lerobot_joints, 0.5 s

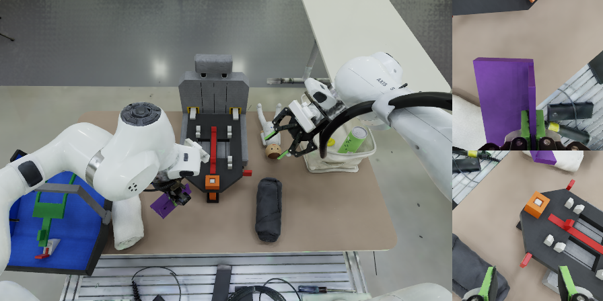R joints 17 -14 -6 -123 44 101 -126, 425 -162 268, -20 69 -70, 84 49 24, 60. L joints -32 -26 -9 -136 -7 110 6, 298 118 198, -4 -5 -100, -69 -73 6, 6. Camera 0 2 897, 55 -3 -83, -2 -100 3
{"right_j1.pos": 17.3, "right_j2.pos": -13.6, "right_j3.pos": -6.3, "right_j4.pos": -122.8, "right_j5.pos": 43.5, "right_j6.pos": 101.1, "right_j7.pos": -125.8, "right_grip.pos": 69, "left_j1.pos": -31.7, "left_j2.pos": -25.7, "left_j3.pos": -8.8, "left_j4.pos": -135.6, "left_j5.pos": -7.5, "left_j6.pos": 110.0, "left_j7.pos": 5.6, "left_grip.pos": 7}

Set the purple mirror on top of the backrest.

{"right_j1.pos": 19.3, "right_j2.pos": -20.3, "right_j3.pos": 1.0, "right_j4.pos": -122.7, "right_j5.pos": 32.3, "right_j6.pos": 112.9, "right_j7.pos": -125.5, "right_grip.pos": 60, "left_j1.pos": -28.1, "left_j2.pos": -20.4, "left_j3.pos": -5.6, "left_j4.pos": -122.1, "left_j5.pos": -15.1, "left_j6.pos": 99.4, "left_j7.pos": -8.2, "left_grip.pos": 0}
